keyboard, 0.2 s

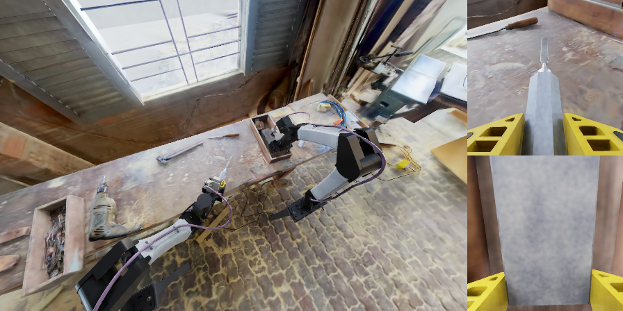R 263 676 436, -8 97 24, 95 0 31, 58. L -72 653 222, 34 30 89, 93 0 -36, 29. Camera 724, 0 87 50, 100 0 0

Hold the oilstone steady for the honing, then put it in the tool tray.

R> f1 x40 L> x29
